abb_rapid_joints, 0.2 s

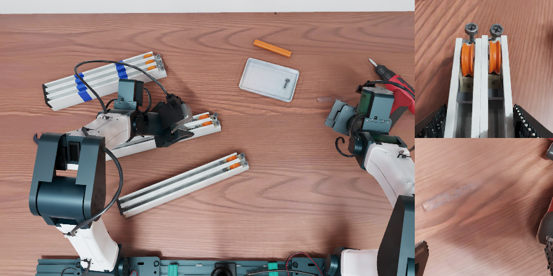R joints -7 89 43 -5 6 13, 376 -328 77, 61 -21 -77, -38 -92 -5, 89. L joints -6 111 56 -12 48 60, 366 99 44, 20 -75 -64, -97 -26 0, 42. Camera 21 10 900, 34 4 -94, 1 -100 -4
T_ROB_R: MoveAbsJ [-7.4,89.3,43.5,-5.0,6.5,12.7], vmax, fine, tool0;
T_ROB_R: g_MoveTo 89.3;
T_ROB_L: MoveAbsJ [-6.1,111.4,56.4,-12.5,47.6,59.6], vmax, fine, tool0;
T_ROB_L: g_MoveTo 42.0;

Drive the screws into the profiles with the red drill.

T_ROB_R: MoveAbsJ [-11.1,92.0,48.7,-8.0,13.1,18.7], vmax, fine, tool0;
T_ROB_R: g_MoveTo 90.0;
T_ROB_L: g_MoveTo 0.0;
